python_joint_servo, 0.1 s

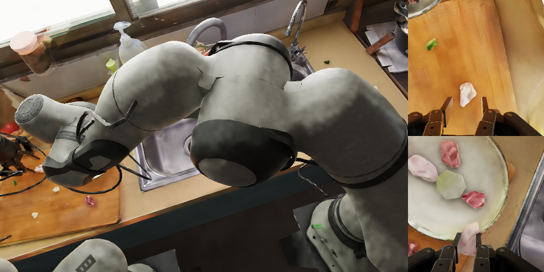R joints 51 45 9 -84 -9 131 42, 387 320 78, 4 2 -100, 35 -94 -1, 22. L joints 37 23 -6 -124 4 146 -41, 482 584 59, 0 -1 -100, 93 -37 0, 44. Camera -4 -2 807, 46 -2 -89, -28 -95 -12
right.servo_j([0.890, 0.778, 0.161, -1.466, -0.162, 2.278, 0.734])
right.gripper.move(0.022)
left.servo_j([0.639, 0.400, -0.102, -2.167, 0.070, 2.546, -0.719])
left.gripper.move(0.044)

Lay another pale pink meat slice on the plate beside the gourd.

right.servo_j([0.928, 0.942, 0.158, -1.174, -0.164, 2.141, 0.736])
right.gripper.move(0.000)
